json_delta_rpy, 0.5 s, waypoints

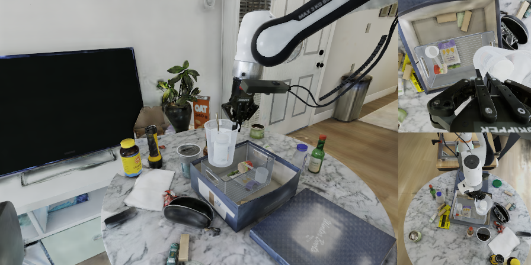R 635 58 272, 4 13 -99, 39 91 13, 9. Camera 252 595 587, 65 -61 -45, -69 -72 -2

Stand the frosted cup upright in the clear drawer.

{"arm": {"position": {"x": -5.4, "y": -17.1, "z": 10.1}, "rotation": {"roll": 1.3, "pitch": -0.8, "yaw": 0.7}, "grip": 0.00}}
